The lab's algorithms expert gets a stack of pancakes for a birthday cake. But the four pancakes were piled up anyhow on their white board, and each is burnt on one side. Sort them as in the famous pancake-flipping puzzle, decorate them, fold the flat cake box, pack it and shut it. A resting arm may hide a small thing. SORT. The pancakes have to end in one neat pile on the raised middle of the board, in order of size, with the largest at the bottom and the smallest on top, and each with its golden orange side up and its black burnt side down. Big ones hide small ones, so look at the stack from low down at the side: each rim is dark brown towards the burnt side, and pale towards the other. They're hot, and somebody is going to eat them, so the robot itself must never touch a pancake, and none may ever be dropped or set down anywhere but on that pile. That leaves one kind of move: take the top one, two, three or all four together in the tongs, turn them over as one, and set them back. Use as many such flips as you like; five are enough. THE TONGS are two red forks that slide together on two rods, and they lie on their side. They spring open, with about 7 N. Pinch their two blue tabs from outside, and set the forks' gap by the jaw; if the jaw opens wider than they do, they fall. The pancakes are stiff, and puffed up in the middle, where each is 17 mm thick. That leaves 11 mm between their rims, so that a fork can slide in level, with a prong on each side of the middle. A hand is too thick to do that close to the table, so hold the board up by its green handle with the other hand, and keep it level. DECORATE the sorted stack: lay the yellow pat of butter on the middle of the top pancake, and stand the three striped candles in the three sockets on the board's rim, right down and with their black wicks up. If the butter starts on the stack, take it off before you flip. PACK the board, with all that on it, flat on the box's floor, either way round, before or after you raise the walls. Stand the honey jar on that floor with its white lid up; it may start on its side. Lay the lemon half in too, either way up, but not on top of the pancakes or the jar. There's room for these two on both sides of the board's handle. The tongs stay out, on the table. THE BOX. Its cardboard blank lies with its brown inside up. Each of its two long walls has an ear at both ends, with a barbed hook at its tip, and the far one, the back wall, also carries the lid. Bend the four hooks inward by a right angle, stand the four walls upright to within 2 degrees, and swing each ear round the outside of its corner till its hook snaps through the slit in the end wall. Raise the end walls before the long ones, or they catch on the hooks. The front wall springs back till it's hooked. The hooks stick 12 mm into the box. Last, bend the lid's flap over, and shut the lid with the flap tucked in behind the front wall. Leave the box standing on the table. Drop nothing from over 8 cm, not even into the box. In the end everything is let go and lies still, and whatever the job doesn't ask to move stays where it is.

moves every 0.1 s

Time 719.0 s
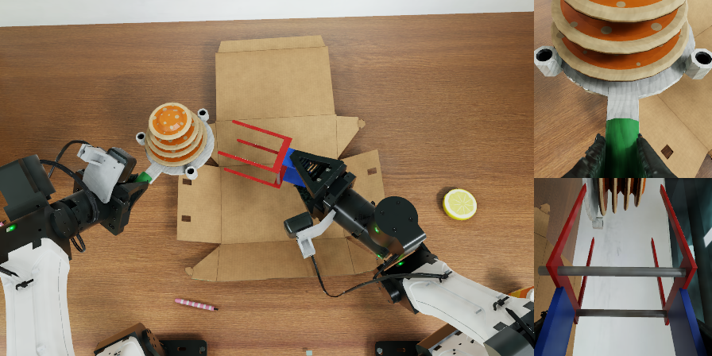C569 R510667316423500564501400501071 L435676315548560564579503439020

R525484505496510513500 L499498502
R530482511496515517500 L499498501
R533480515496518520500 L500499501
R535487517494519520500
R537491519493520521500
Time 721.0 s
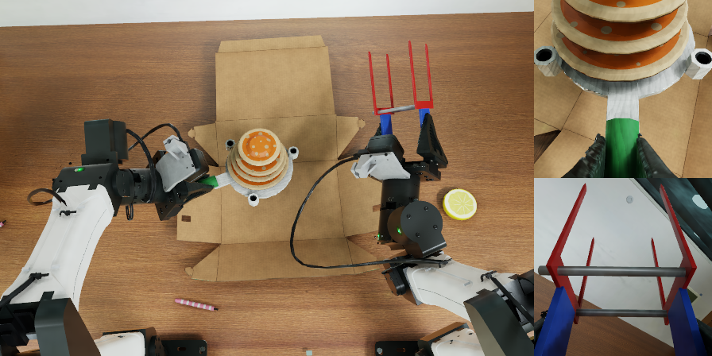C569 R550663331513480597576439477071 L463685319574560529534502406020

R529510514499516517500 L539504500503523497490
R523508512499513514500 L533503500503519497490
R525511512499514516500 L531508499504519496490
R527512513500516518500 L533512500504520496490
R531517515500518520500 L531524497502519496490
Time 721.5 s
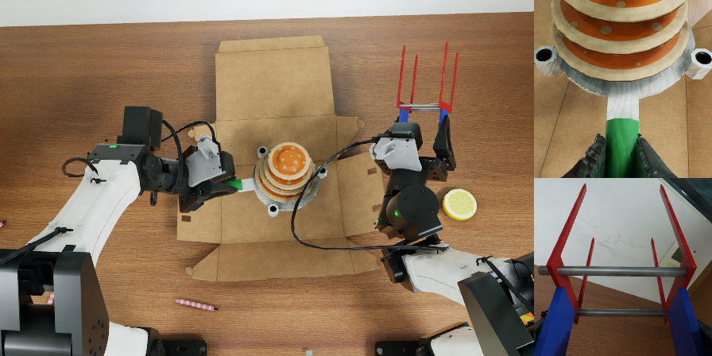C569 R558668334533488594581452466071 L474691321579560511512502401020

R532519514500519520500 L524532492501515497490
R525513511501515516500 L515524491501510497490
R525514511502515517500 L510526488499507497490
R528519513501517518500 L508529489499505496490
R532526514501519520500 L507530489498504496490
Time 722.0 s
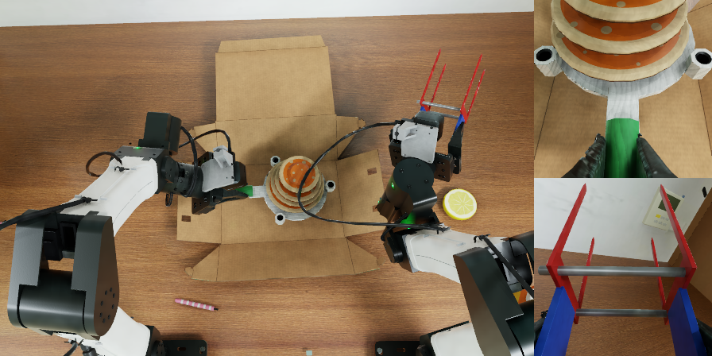C569 R567677338552502585580465451071 L477702322580560507505505400020

R533527513502520521500 L507526488497504497490
R523516510504515516500 L507516488497504497490
R522515510506515516500 L507508489498504497490
R524520512504516517500 L507505489498504497490
R522519511503514514500 L507504490499504497490
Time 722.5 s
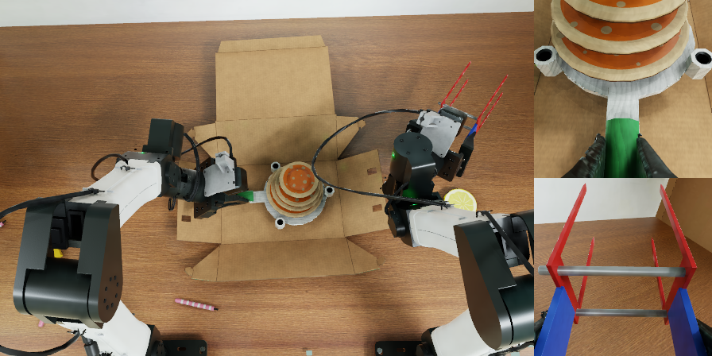C569 R575686342566517573575479437071 L477706321580560506505504400020

R520520512505513515500 L505503492499503497490
R520525515504513516500 L503503494499502498490
R518525514503511514500 L502503495
R517528513504511514500 L503502495
R515530514503510513500 L503503494
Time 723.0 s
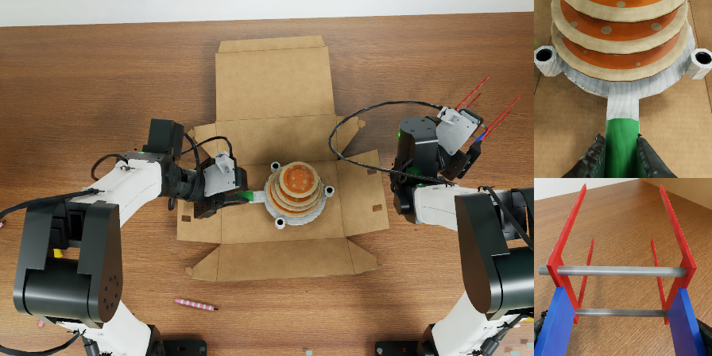C569 R582696345573529562566490426071 L477706321580560506505504400020

R513529513502509511500 L504503494
R508527508503506508500 L504503494
R503523505503503505500 L504503494
R502522504502501503500 L504503494
R502521501 L504503494
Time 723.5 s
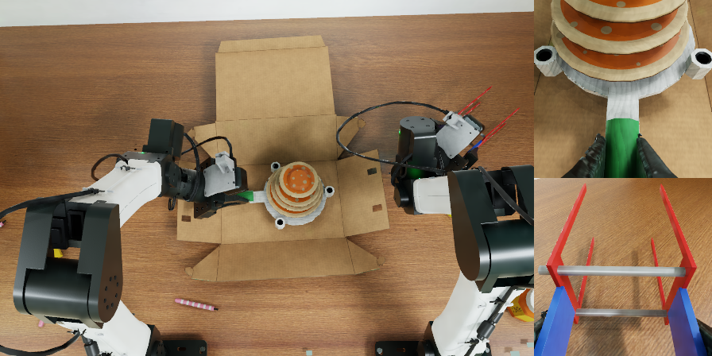C569 R584704347574533558562498422071 L477706321580560506504504400020

R503518499 L503502494
R502519498497501500500 L503502495
R502518498 L503502495
R502518499 L503502495
R502514499 L503502495
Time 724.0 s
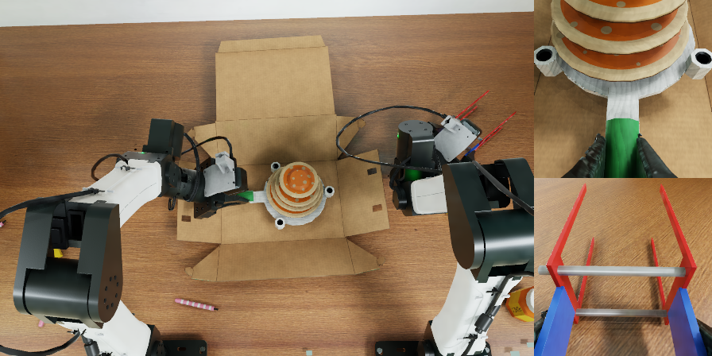C569 R584708347574534558562498422071 L477706321580560506504504400020

R502511499 L503502495
R502508500499501499500 L503502495
R502505502 L502501496
R503503503500501500500 L501501496
R503503503 L501501496
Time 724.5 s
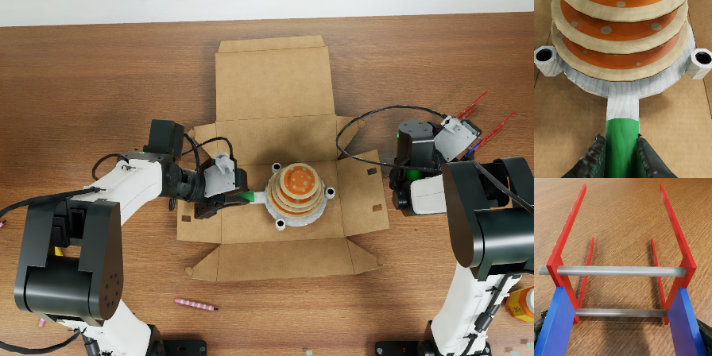C569 R584708347574533558562499422071 L478706321581559505503504400020

R503503503 L501501496
R502503503 L501502496
R502503503 L501502496
R502503503 L501502496
R502503503 L501502497
R501503503 L501501497
R501503503 L501501497
R501503503 L501501498
R501503503 L501501498
R501503503 L501500498
R501503503 L501501498
R501502503 L501501498
R501502502 L501501498
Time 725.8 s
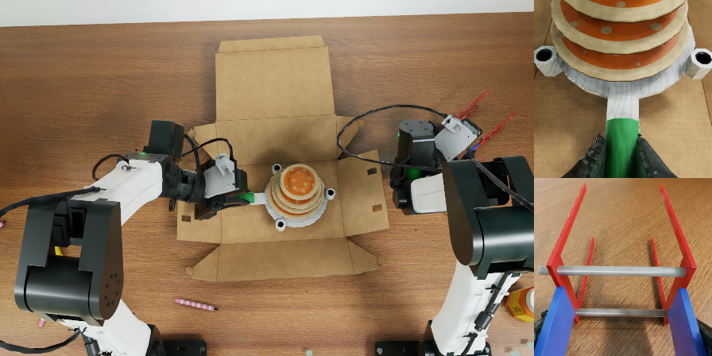C569 R585708348574533558562499421070 L478706321581559504503503400020

L501501498
L501501498
L501500498
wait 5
R500500499500500500524 L502505500
R500500499500500500524 L503509502
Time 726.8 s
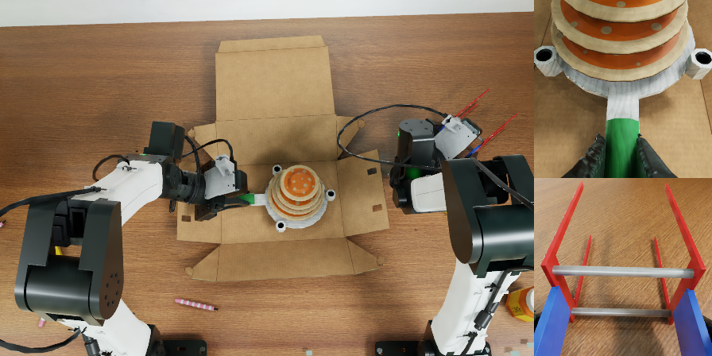C569 R585709348574534558562499421088 L478707320581558504503503400020

R500500498500500500511 L504513503
R499500498 L504515502
R492491489 L503510501
R484481480500501499500 L501505500
R483477478
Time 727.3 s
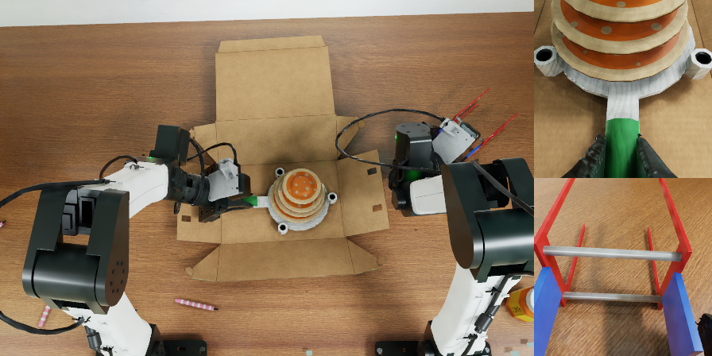C569 R583708345575536556562496421094 L479711321581558503502503400020

R478467479505500499500
R478468475504499499500
R484470472498492500500
R491470474495486502500
R495473477492481504500 L500503501
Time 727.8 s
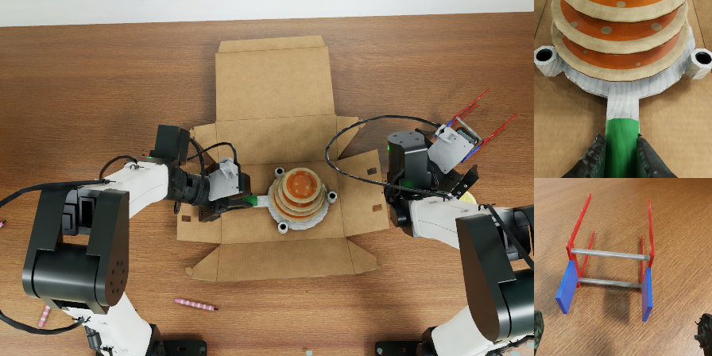C569 R578697335570537561568495427094 L479711321581558504503503400020

R494478480489476504500 L500505501
R493483481487473504500 L500507500
R490485482486471504500 L500507499
R488479487488470505500 L500505499
R486473491490469505500 L500503499
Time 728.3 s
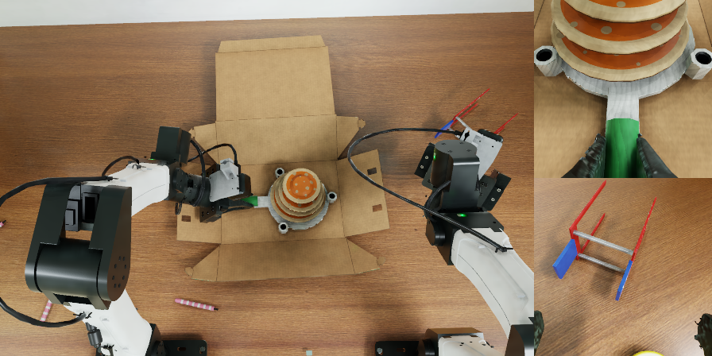C569 R581688325549554568585488448094 L479713321581558504503503400020

R485469493492468505500 L500502499
R483463495494468505500
R483464492494468505500
R483465491495468505500 L500502499
R483467490495467505500
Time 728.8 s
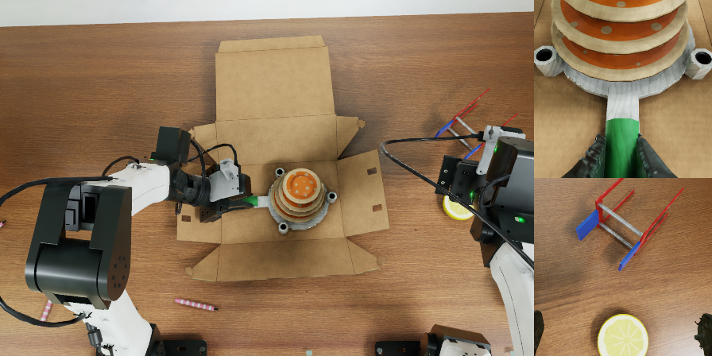C569 R583678318523570567597490477094 L479713321581558504503503400020

R482467490495467505500
R482468491496467504500
R483469493498470504500
R484476495499474503500
R486479496500478503500
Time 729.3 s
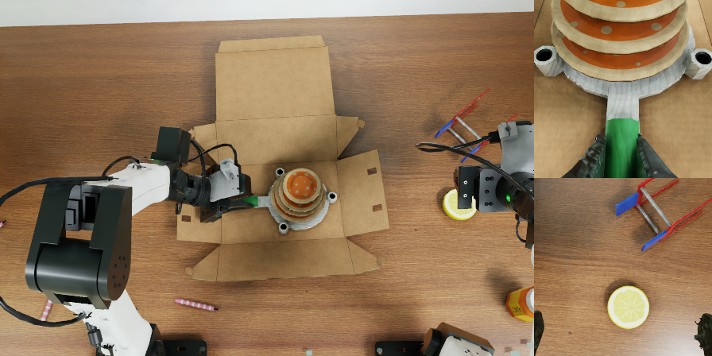C569 R583669312499580561600496506094 L479713321581558504503503400020

R488481497501481502500
R490483498501484502500
R490484497502485502500
R491485497502487502500
R491486498502489502500
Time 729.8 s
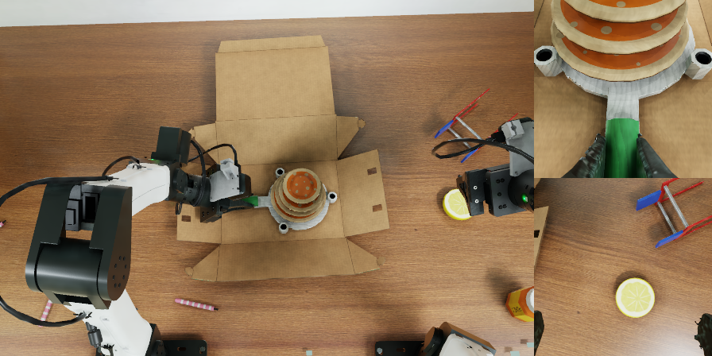C569 R582665311489582556598500521094 L479713321581558504503503400020

R492488500503491501500
R492491501503493501500
R494494501503496502500
R495496502502498503500
R495495502502498503500
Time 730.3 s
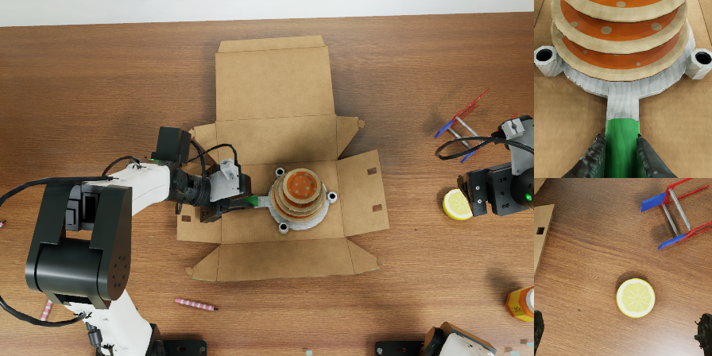C569 R583665311486582555597500524094 L479713321581558504503503400020

R494495501503498502500
R494493501503498502500
R494492501503498502500
R494492501503498502500
R494492501503498502500
R494492501503498502500
R494492501503498502500
R494494501503498502500
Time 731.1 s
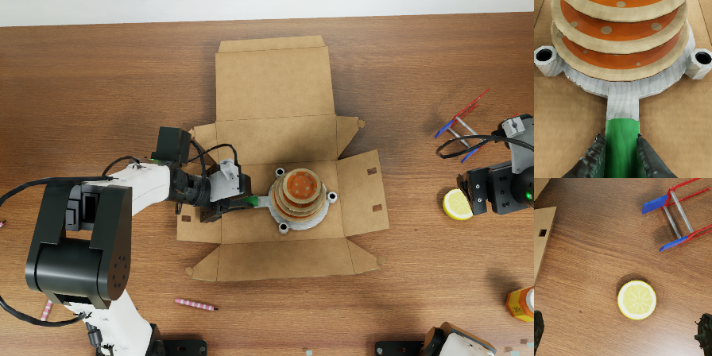C569 R582664311485582556597501525094 L479713321581558504503503400020

R495495500502498501500
R497496499
R498497499
R498497499
R498497499
R498497499
R498497499
R498497499
R498497499
R499498499
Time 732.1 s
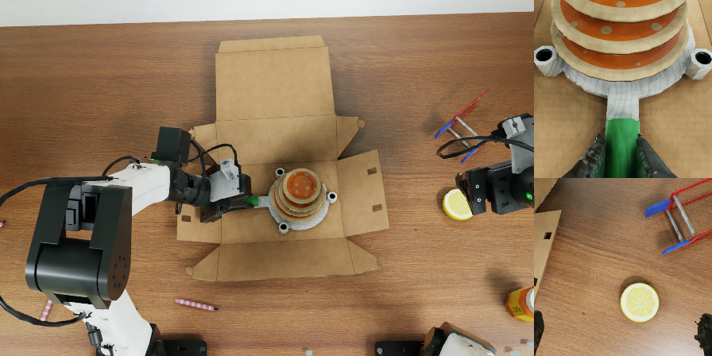C569 R582663311484581557597501525094 L479713321581558504503503400020

hold
hold
hold
R502515499494502499500 L500500500500500500522
R503531497487505498500 L500500500500500500522
R505531497487506498500 L500499501500500500517
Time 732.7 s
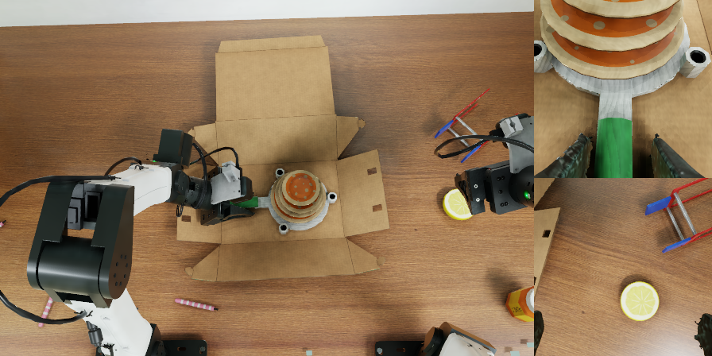C569 R581665311485583554597502525094 L479714320581559503502502400040

R507538496484507497493 L497480508504499498500
R509541495483509497493 L495465512505499498500
R509542495482509497500 L494456515508499497500
R510547495480510496500 L492444523513499497500
R511549495479511495500 L490437523514499496500
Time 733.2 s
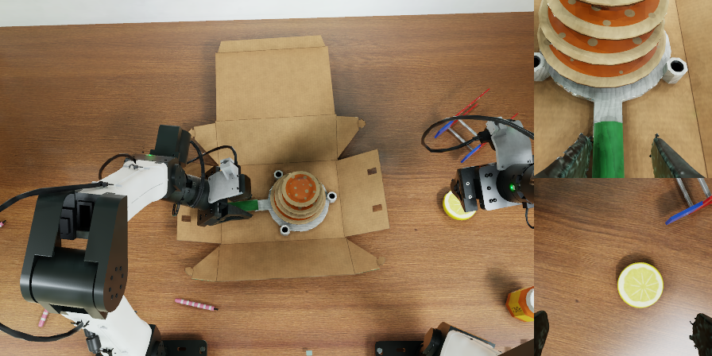C569 R583675313490591539598503517088 L478708317580560499502495400040

R514549498478513494500 L477444518512493500500
R516546501479513493500 L466453512510486503500
R514532501486510494500 L472465511509488503500
R513528501487510493500 L470471506505485503500
R512528500486510493500 L466473501502481502500
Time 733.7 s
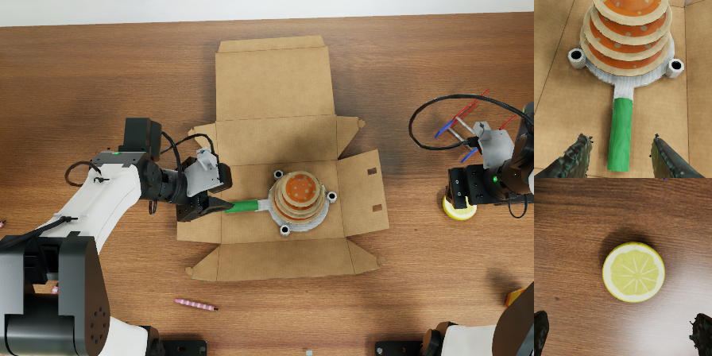C569 R585688314496598519600503506088 L469697318576564512516499401040

R510525500488508494500 L458469499502476503500
R508517499492505495500 L457465500503475503500
R507506499497503496500 L457467500502475504500
R505504499498502497500 L457469499501475504500
R505505499498502498500 L458466502502476504500
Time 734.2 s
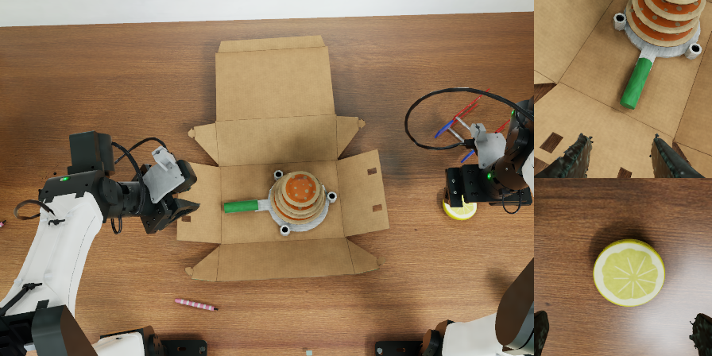C569 R586692314498599512600502502088 L453689313565569531546497411040

R505505499498502498500 L459463504504477504500
R505505499498502498500 L466464508506481504500
R505505499498502497500 L464461508507481505500
R505505499498502497500 L460460504506478506500
R505505499498502497500 L455458501506476506500
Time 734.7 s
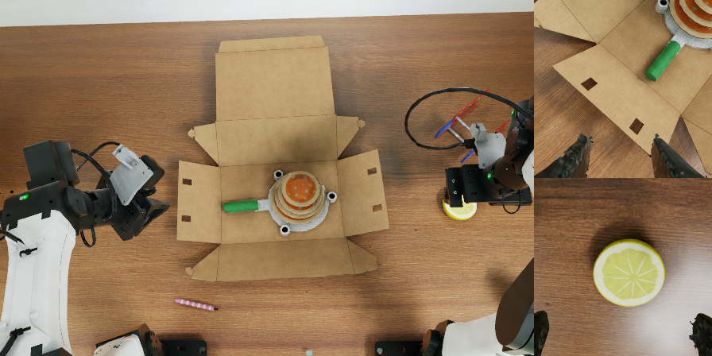C569 R586692314498599512600502502088 L440682310551575543568495427040

R505505498498502497500 L454458500506475507500
R505505498498502497500 L453458500505475507500
R505505499498502497500 L454459498505475508500
R505505498498502497500 L454460498505475508500
R505505498498502497500 L458461497505477508500
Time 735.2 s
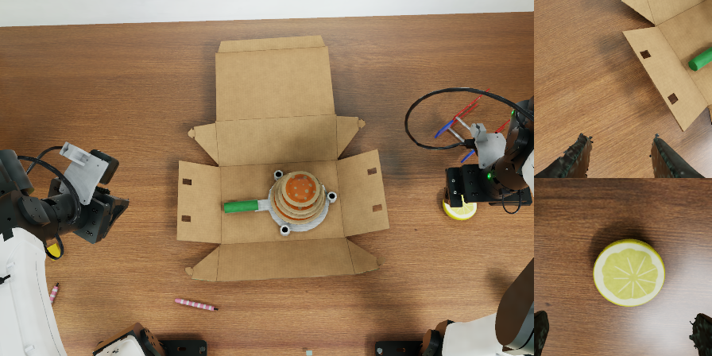C569 R586692314498599512600502501088 L425673306530579553587499451040

R505505498498502497500 L466465498505482507500
R505505498498502497500 L471468498505484506500
R505505499498502497500 L474471498505486506500
R504505499 L475472499505487505500
R503505499 L478473499505489505500
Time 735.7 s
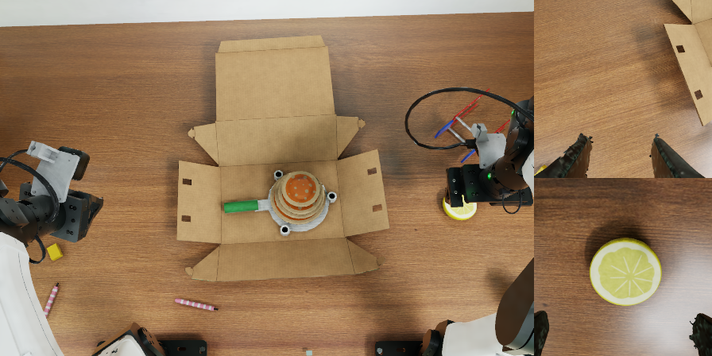C569 R586692314499599512600501500088 L417669304518582554594501467040

R502505499 L482474500505491505500
R502505499 L486477501505494504500
R501504498 L489479502506496504500
R500504498 L492483503506497503500
R500504499 L494486503506498502500
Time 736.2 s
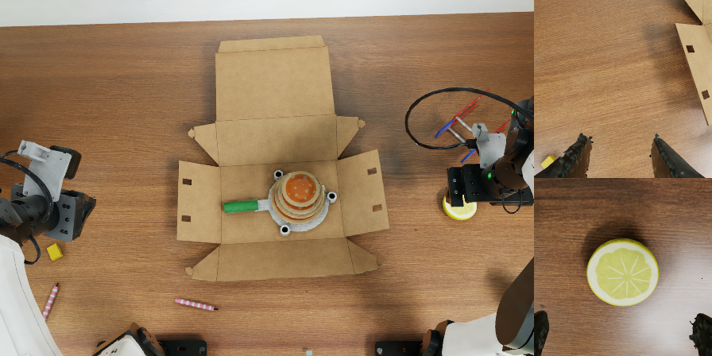C569 R587692314500599512600500500088 L415668304515583554596502471040

R500504499 L496488503505499501500
R500504499 L497491503505500500500
R500504499 L497492503505500500500
R500504499 L497491503505500501500
R500504499 L497489503506500501500
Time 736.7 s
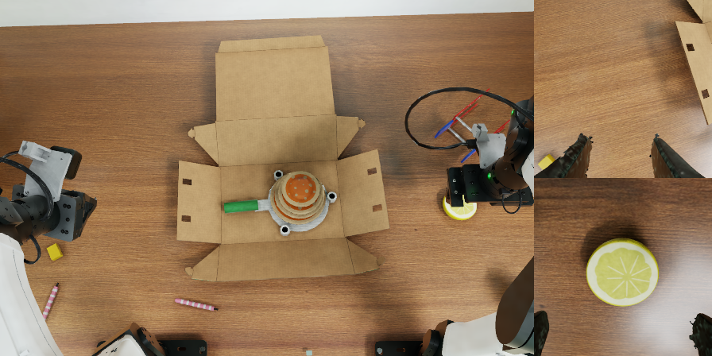C569 R587692314500599512600500500088 L415669304515583553596500471040

R500503499 L497488503506500501500
R500502499 L497488503506500501500
L497488503506500501500
L497488503506500501500
R499502499 L497488503506500501500
R499502499 L498488503506500501500
R499501499 L499489502505500501500
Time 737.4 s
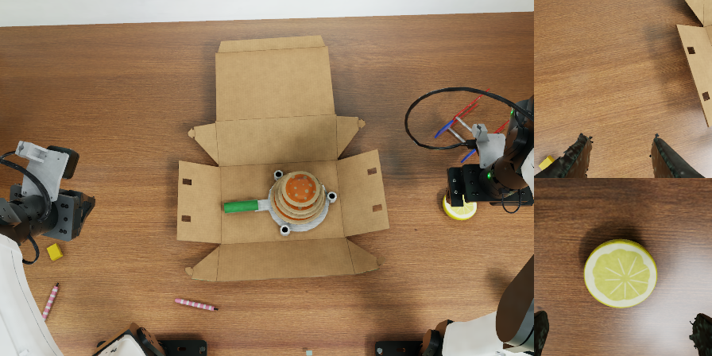C569 R587693314501599511600499499088 L414668304516583554596500472040

R499501498 L500490502504501502500
R499501498 L499491501504501502500
R499501498 L499491501504501502500
R499501498 L499491501504501502500
R499501498 L499491501504500502500
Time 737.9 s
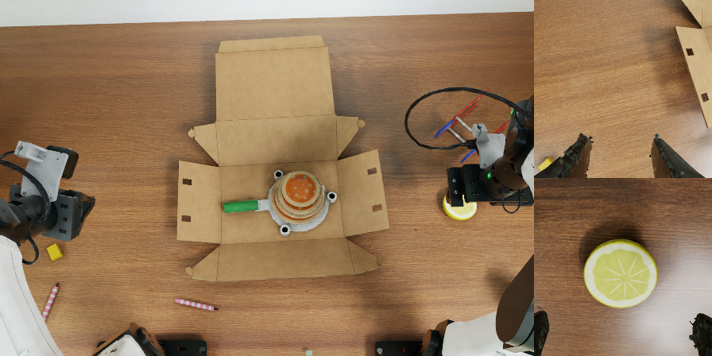C569 R587693314501599511600499499088 L414668304516582555596500472040

R499501498 L499491501503500502500
R499501498 L499492501503500502500
R499501498 L499492501503500502500
R499501498 L499492501503500502500
L499492501503500502500
L499492501503500502500
L499492501503500502500
L499493501
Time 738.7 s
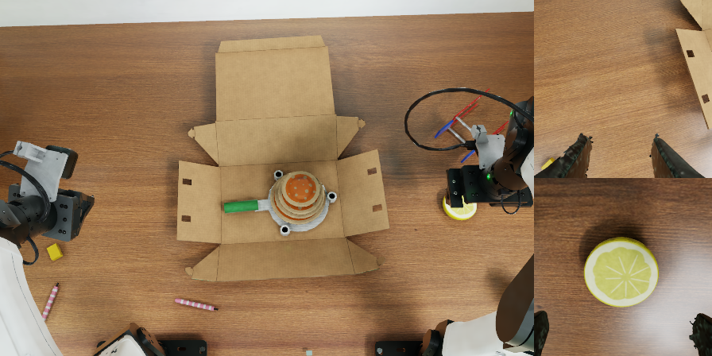C569 R587693314500599511600500499088 L414667304515581556596502472040

L499495501
L499496501
L499497501
L500497501
L499497501
L499497501
L500497501
L499497501
L499497501
L500497501
L500498501
L499497501
R497515500499499501500 L500498501
R494528500498499502500 L500497501
R495526499497499502500 L500498501
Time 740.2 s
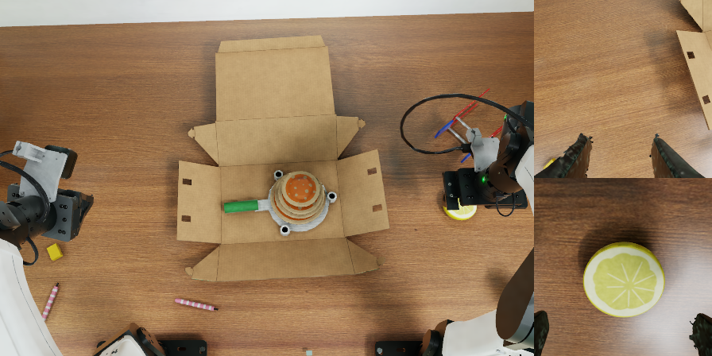C569 R586698314500599510600500501087 L414667304515581557596502472040

R497527500497500502500 L500498501
R500525504 L500498501
R499524503 L500498501
R498521500 L500498501
R499518501 L500498501
